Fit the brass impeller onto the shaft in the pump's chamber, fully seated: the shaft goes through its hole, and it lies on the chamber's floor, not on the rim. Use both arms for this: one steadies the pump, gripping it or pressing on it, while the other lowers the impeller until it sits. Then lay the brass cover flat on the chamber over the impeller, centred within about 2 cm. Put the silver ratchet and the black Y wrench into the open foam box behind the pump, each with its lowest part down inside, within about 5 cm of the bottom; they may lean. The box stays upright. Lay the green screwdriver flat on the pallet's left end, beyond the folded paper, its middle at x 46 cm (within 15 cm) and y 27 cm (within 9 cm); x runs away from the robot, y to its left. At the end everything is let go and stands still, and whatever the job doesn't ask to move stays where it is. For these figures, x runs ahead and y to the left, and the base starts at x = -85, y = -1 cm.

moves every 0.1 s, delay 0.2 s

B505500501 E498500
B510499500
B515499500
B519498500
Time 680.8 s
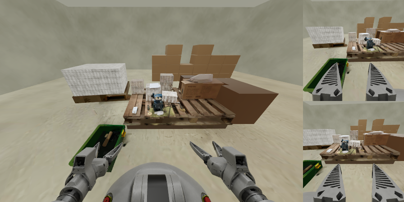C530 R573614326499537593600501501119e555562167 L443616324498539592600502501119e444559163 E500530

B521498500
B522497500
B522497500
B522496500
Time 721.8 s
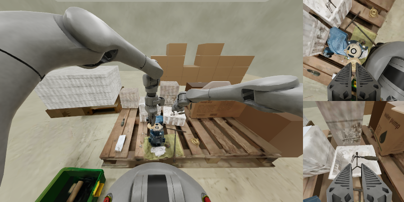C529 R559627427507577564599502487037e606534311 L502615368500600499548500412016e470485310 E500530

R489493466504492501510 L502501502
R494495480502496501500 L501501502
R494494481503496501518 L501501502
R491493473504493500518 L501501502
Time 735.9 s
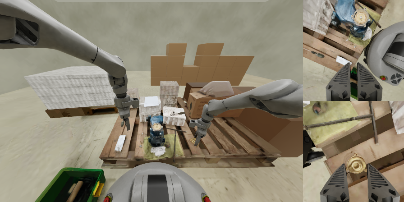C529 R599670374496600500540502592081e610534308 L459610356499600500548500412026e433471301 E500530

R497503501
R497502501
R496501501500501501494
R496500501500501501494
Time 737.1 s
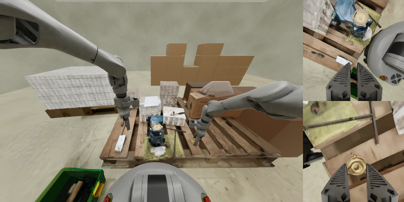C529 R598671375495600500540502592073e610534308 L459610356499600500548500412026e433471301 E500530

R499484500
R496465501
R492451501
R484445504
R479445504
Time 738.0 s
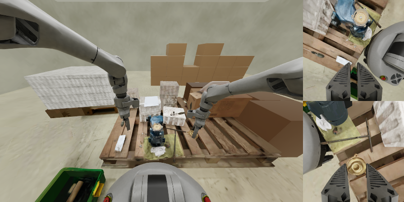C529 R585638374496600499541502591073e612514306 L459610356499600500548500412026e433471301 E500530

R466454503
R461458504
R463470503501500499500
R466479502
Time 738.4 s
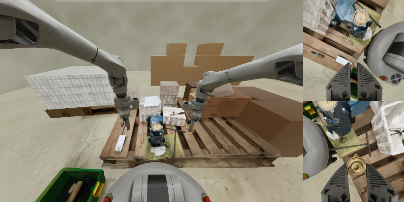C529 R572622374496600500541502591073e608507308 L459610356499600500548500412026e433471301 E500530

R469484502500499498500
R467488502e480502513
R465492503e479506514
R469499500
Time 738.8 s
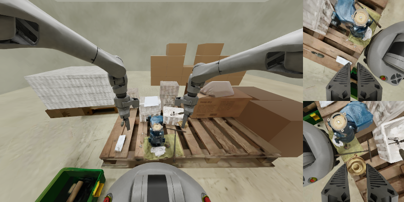C529 R557614374497600500540501592073e600504312 L459610356499600500548500412026e433471301 E500530

R467500501
R465501502500500498500
R465502501
R465502501
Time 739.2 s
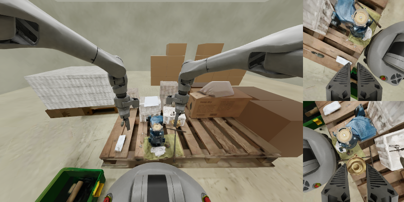C529 R542614374498600500540501592073e589506318 L459610356499600500548500412026e433471301 E500530

R465502501
R464502501
R464503501e465500507
R465503502e464499505
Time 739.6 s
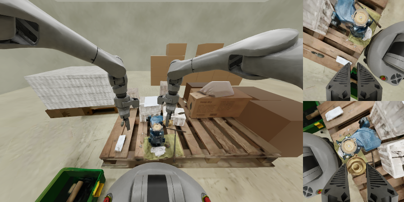C529 R529614374499600500540501592073e579507321 L459610356499600500548500412026e433471301 E500530

R468499506
R478499504
R484507500500500499500
R488512500e484503501
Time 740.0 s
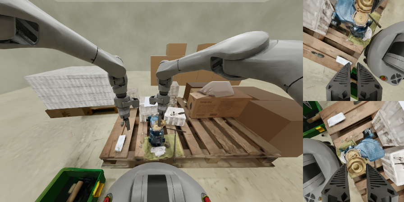C529 R517615375499600500540500592073e567508323 L459610356499600500548500412026e433471301 E500530

R489513500e487501500
R492508504
R494505504
R497506503
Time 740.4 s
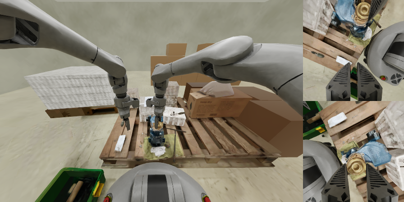C529 R512619374500600499540501592073e562510323 L459610356499600500548500412026e433471301 E500530

R498506502
R499506502e496497499
R501507502e497496499
R499503505
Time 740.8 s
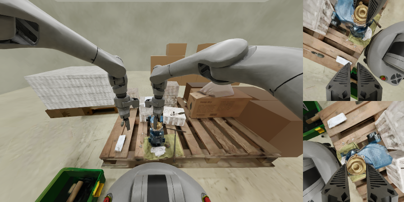C529 R511623373500600498541501591073e561511323 L459610356499600500548500412026e433471301 E500530

R500503505
R501502503
R501501502
R501501502
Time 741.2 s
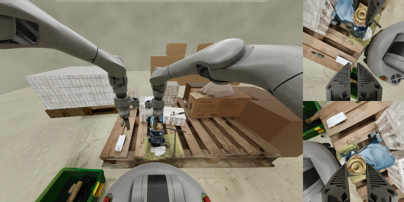C529 R511623374500600500540500592073e560511323 L459610356499600500548500412026e433471301 E500530

R501501502
R501501502
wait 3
R501500500500500500519
R501500500500500500519
R501500500500500500514
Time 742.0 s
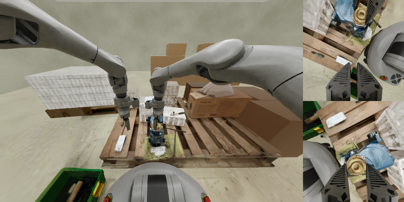C529 R511624375500600500540500591078e560511323 L459610356499600500548500412026e433471301 E500530

hold
hold
hold
hold
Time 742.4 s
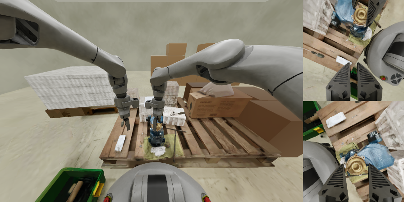C529 R511623374500600499540501591091e561509323 L459610356499600500548500412026e433471301 E500530

R501488500
R501476500
R516467496
R530465491
R521476494
R506489499
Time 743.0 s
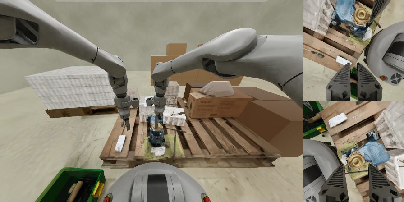C529 R517614372500600499540501592091e564504322 L459610356499600500548500412026e433471301 E500530

R499497499
R499498498
hold
hold
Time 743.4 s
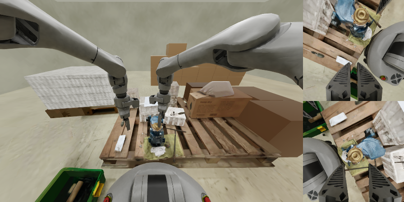C529 R519612372500600500540500592091e568500321 L459610356499600500548500412026e433471301 E500530

hold
hold
hold
hold
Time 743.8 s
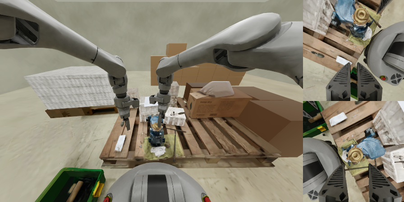C529 R519611372500600500540500591091e568500321 L459610356499600500548500412026e433471301 E500530

hold
hold
hold
hold
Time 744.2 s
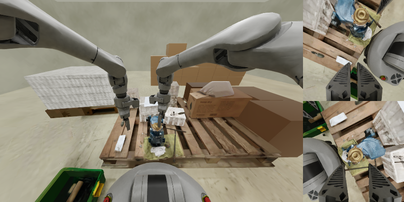C529 R519611372500600500540500591091e568500321 L459610356499600500548500412026e433471301 E500530

hold
hold
hold
hold
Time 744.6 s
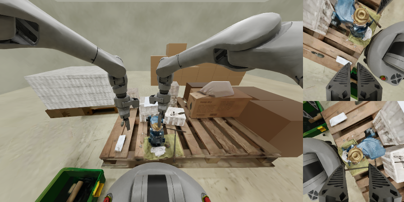C529 R519611372500600500540500591091e568500321 L459610356499600500548500412026e433471301 E500530

done
